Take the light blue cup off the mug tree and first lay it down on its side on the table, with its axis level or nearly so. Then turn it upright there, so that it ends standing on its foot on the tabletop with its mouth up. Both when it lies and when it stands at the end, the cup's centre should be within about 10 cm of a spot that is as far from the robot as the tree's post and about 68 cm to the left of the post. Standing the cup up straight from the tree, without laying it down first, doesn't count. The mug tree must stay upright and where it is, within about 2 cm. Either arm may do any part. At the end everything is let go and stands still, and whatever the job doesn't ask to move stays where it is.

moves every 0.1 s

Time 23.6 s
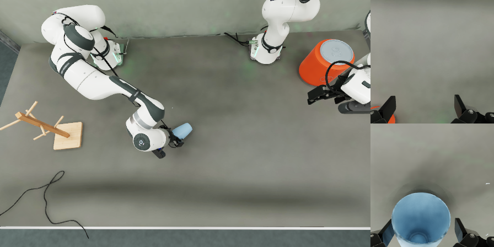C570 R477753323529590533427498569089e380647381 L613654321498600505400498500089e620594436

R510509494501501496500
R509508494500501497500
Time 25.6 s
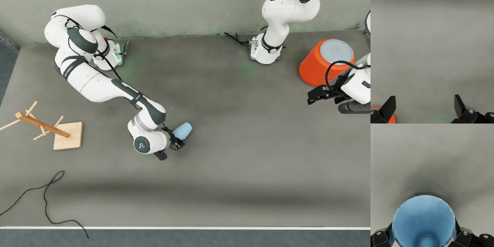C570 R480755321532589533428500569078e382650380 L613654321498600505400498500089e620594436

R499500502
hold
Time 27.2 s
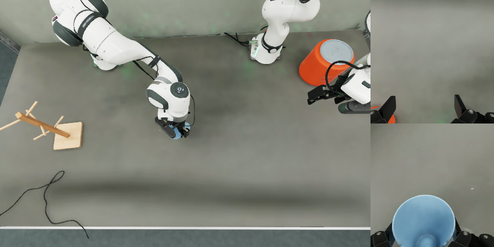C570 R479738322486597482428503570078e399627401 L613654321498600505400498500089e620594436

R504491498476499519490
R504491498476499519490
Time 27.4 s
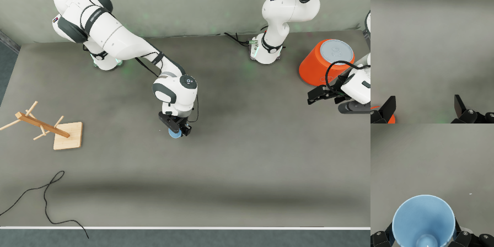C570 R478737322477593472428503569078e403627405 L613654321498600505400498500089e620594436

R506492498476499519490
R508493497476499519490
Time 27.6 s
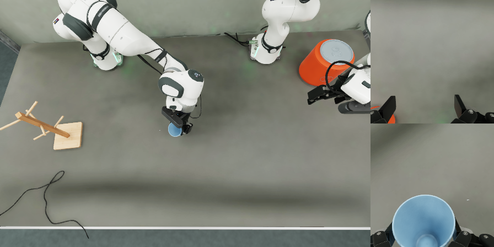C570 R477736323468587462427503569078e407627408 L613654321498600505400498500089e620594436

R511495496476499519490
R514498495476498519490
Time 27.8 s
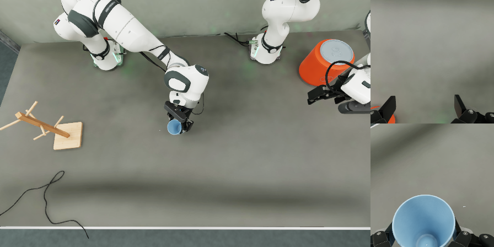C570 R476734325460579454427503568078e411628412 L613654321498600505400498500089e620594436

R518503493475498519490
R520507492475497519490
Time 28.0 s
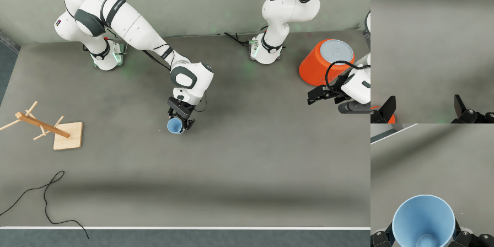C570 R476733325452570446427502568078e415630415 L613654321498600505400498500089e620594436

R521514491481497513490
R521517490487498507490
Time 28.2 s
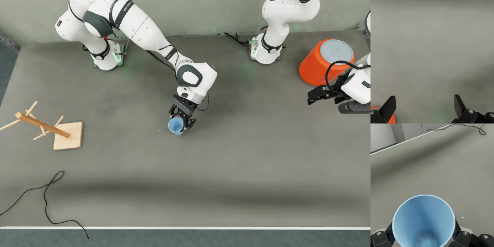C570 R477735326448562441426502567078e419634417 L613654321498600505400498500089e620594436

R519517488491498503490
R516513486493498501490
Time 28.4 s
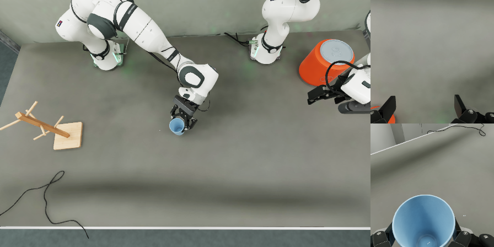C570 R477737326447561441426502567078e421637417 L613654321498600505400498500089e620594436

R515511487493498501490
R516512490494498501490
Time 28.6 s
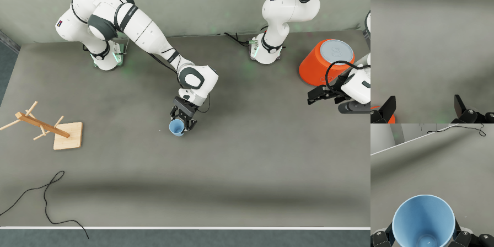C570 R477738325447560441426502568078e421638417 L613654321498600505400498500089e620594436

R517514492494497500490
R517514493494497500490
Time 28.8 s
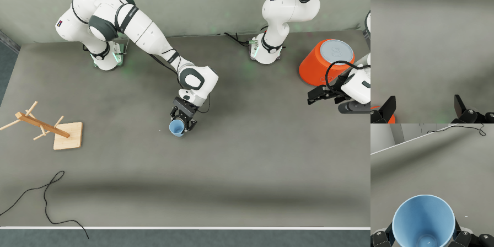C570 R477738325447560441426502568078e421639416 L613654321498600505400498500089e620594436

R517512493494497500490
R517509493494497500490
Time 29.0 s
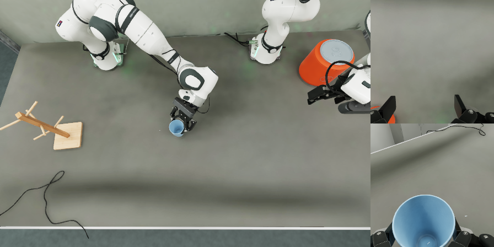C570 R477739325446560441427502568078e421639416 L613654321498600505400498500089e620594436

R518507492494497500490
R518507492494497500490
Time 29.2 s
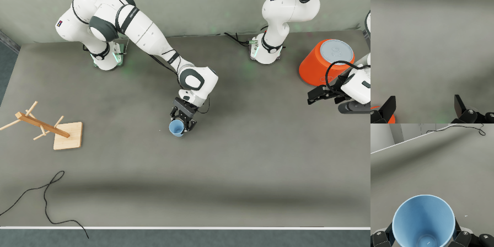C570 R477739324447560440426502568078e421639416 L613654321498600505400498500089e620594436

R518507493494497500490
R516508495495497500490
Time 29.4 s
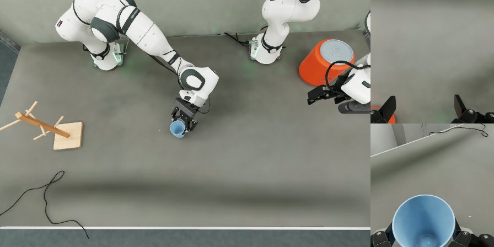C570 R478740323447558438425503567078e422641416 L613654321498600505400498500089e620594436

R513507497497498500490
R509505498
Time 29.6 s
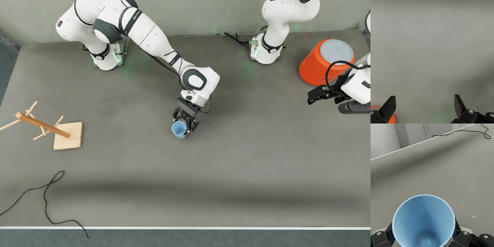C570 R480740323448556436424504565078e423643417 L613654321498600505400498500089e620594436

R505506499
R502506500
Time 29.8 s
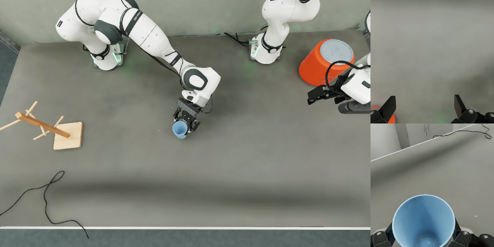C570 R481740322448556435424505565078e424644417 L613654321498600505400498500089e620594436

R500506501
R499506502
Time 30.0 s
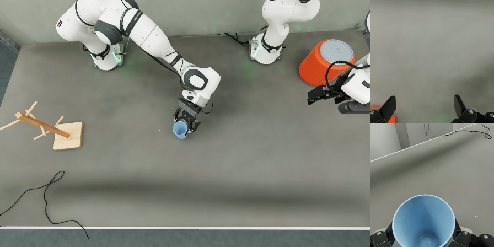C570 R481740322448556435425505565078e424644416 L613654321498600505400498500089e620594436

R499506502
R499506502
R499506502
R499506502
R499506502
R499506502
R499506502
R499506502501500499514
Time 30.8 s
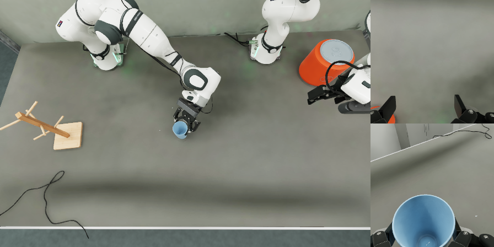C570 R481740322448556435425505565078e424644416 L613654321498600505400498500089e620594436

R499506502501500499511
R499506502501500499511
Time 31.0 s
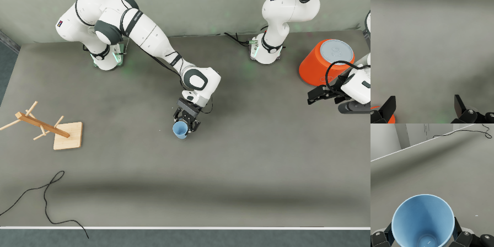C570 R482741323448556435425505565084e424644416 L613654321498600505400498500089e620594436

R499505502501500499509
R497497499
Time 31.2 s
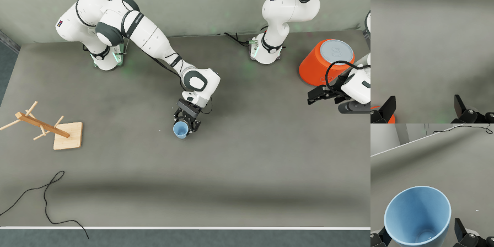C570 R482744323448557436425505565088e424645416 L613654321498600505400498500089e620594436

R497490498
R499487498
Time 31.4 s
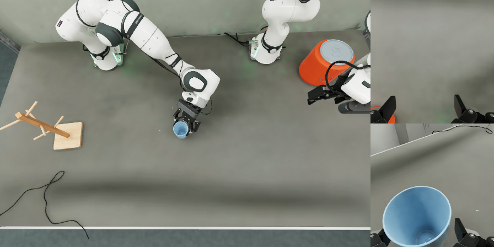C570 R481744323448557436425506566089e424645416 L613654321498600505400498500089e620594436

R499487499
R499489500
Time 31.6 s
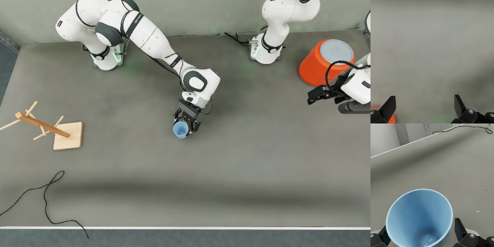C570 R482743322449557436425507566089e424645416 L613654321498600505400498500089e620594436

R498492501
R497496502
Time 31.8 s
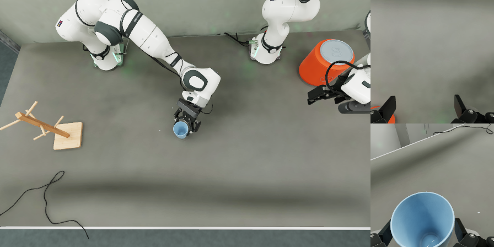C570 R482741322449557436425507566089e424644416 L613654321498600505400498500089e620594436

R500493508
R504487514
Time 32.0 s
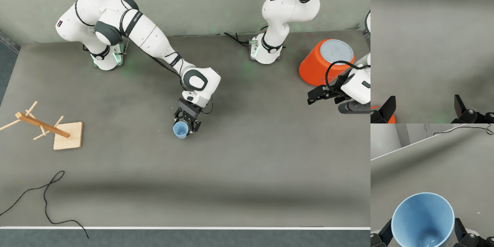C570 R482741323449557436425507566089e424644416 L613654321498600505400498500089e620594436

R511478521
R515471526
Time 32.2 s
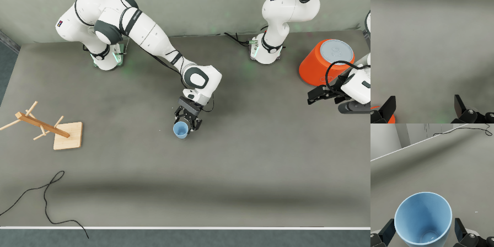C570 R484738325449557436425507565089e424643417 L613654321498600505400498500089e620594436

R518464529
R519460530
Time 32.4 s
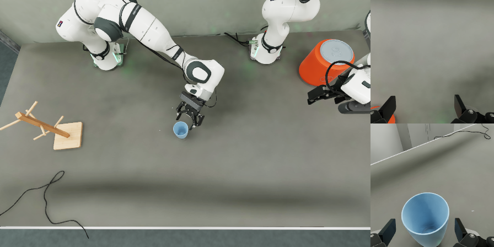C570 R487732328449556435424507565089e424640419 L613654321498600505400498500089e620594436

R518457529
R518455527
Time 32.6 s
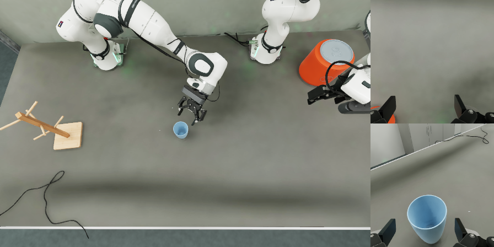C570 R490725332449555434424507564089e424638422 L613654321498600505400498500089e620594436

R512470520503502500500
R507485513503502500500
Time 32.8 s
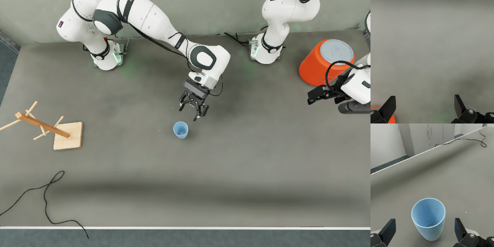C570 R492718335450555434423507564089e423636423 L613654321498600505400498500089e620594436

R503499507503502500500
R501506504503502500500
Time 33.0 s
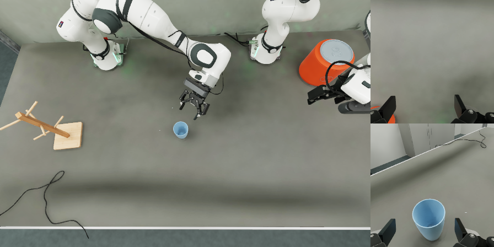C570 R492717335450555434423507564089e423635424 L613654321498600505400498500089e620594436

R500507504503502500500
R500508504503502500500
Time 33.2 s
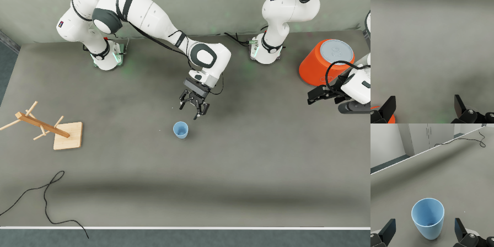C570 R492718336449556435424507565089e423635424 L613654321498600505400498500089e620594436

R501506502502502501500
R502504500
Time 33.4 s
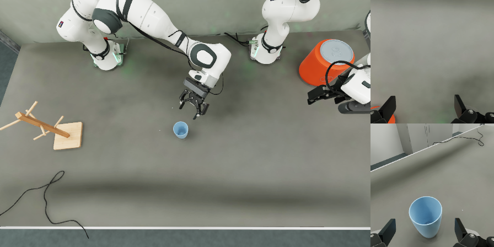C570 R491719337449557436424505565089e423635424 L613654321498600505400498500089e620594436

R503502499
R504501499
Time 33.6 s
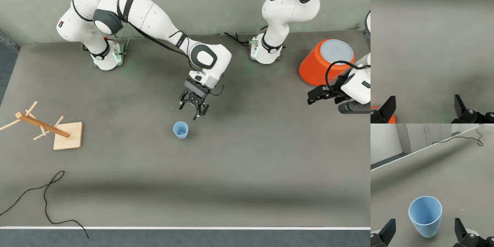C570 R491719336448557436425505566089e424636424 L613654321498600505400498500089e620594436

R503500500
R502500500
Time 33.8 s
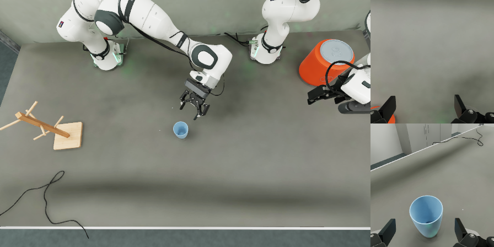C570 R492719336448557436425505566089e424637424 L613654321498600505400498500089e620594436

hold
hold
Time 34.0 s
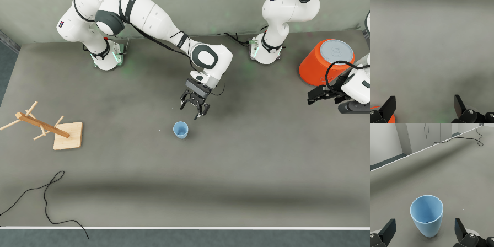C570 R492719336448556436425505566089e425638424 L613654321498600505400498500089e620594436

hold
hold
